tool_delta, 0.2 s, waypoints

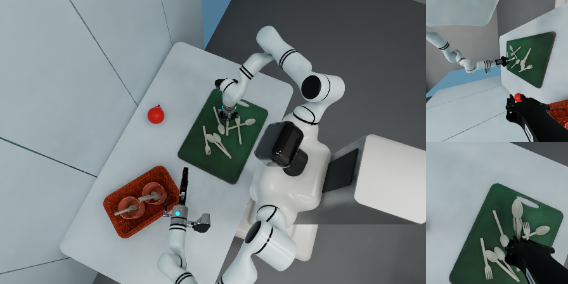R 68 1241 485, 0 100 3, 100 0 -4, 9. L -108 1052 190, 5 30 95, -19 94 -29, 28. Camera 1312, 0 96 29, 100 0 0

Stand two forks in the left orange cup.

R488489476501500506491 L500500502500500500501
